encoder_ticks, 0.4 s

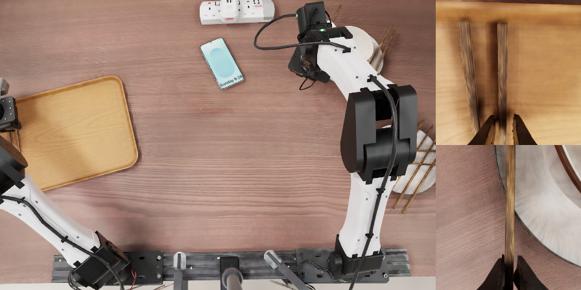R joints 8 127 96 -43 11 32, 486 -216 33, 28 -16 -95, -46 -89 1, 5. L joints 39 135 109 -65 3 26, 345 541 16, 0 -5 -100, 27 -96 5, 14. Camera 16 18 889, 30 1 -95, -1 -100 -1
2137,3493,3135,1561,2172,2418,5,2495,3583,3286,1310,2079,2339,14

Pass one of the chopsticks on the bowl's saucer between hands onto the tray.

2155,3507,3203,1520,2173,2433,0,2493,3555,3333,1272,2076,2336,14
